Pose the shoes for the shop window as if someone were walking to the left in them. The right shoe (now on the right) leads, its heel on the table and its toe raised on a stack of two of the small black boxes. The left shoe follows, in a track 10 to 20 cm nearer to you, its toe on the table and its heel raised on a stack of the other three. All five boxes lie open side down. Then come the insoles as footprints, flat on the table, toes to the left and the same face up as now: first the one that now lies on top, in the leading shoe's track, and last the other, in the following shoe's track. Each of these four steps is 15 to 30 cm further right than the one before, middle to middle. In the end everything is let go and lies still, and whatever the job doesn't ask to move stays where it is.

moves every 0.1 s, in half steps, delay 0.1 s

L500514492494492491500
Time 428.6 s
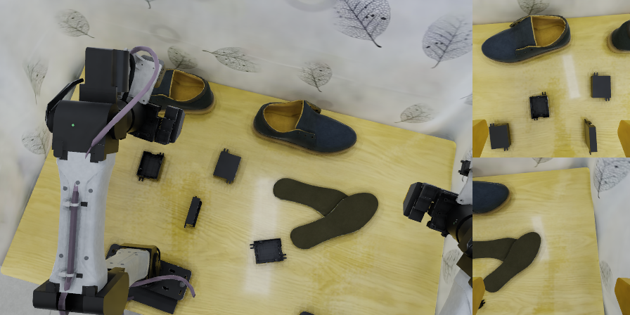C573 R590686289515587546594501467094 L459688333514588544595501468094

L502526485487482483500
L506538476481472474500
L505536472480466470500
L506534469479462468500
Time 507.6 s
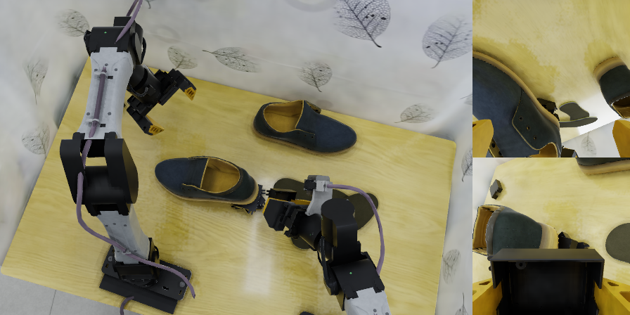C573 R523729299446556563577563510064 L467727346545588486569475568087

R496464518509496533490 L587446452489498466500
R494478508505496526490 L570454459490498471500
R493482506503494526490 L569458455488498472500
R496476509504496530490 L572460452484496471500
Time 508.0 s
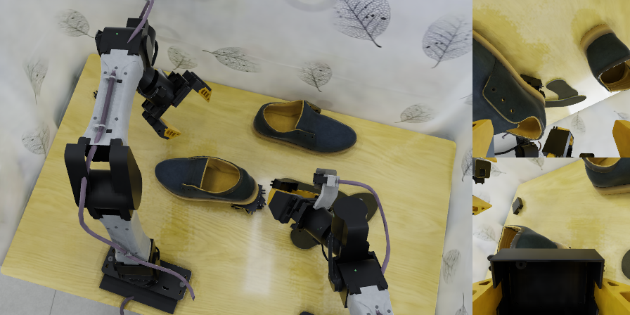C573 R524724303440543567568572514064 L477722342556581482566470569087

R498470517507496533490 L584456443481498466500
R496480507501494527490 L568460453486498471500
R495484505499494527490 L568458453486496471500
R496478509503494528490 L572456450484496469500
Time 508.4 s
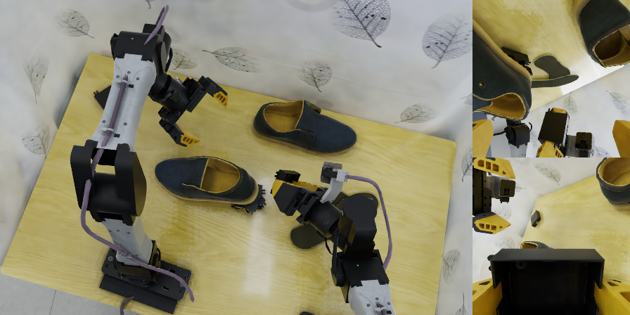C573 R525720307435531569557580519064 L487718337565573477562468571087

R498474515504494532490 L585452445483496465500
R498486507498494525490 L567458455486496471500
R498486507497494528490 L567458455484496471500
R499480511501494529490 L568458453484496469500
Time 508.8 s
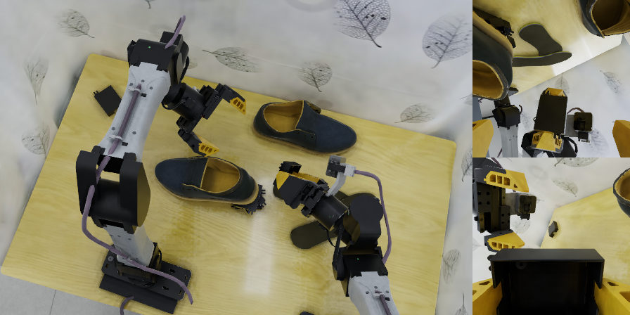C573 R525716310431517570546585524064 L498714331573563472558465574087

R502480514499494529490 L573458448482498470500
R501490510495494526490 L563458450480498472500
R500490506496494524490 L553462457483496475500
R499490504497494519490 L544468462484496479500
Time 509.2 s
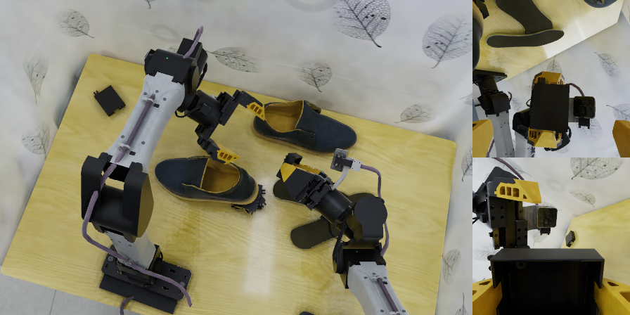C573 R526712314429504570534589530064 L508711326579553469554463575087

R499494504494496518490 L536472464485498483500
R499494504495496514490 L530474465486498485500
R499494504497496511490 L525478469486498487500
R501492504499496511490 L521478470487498489500
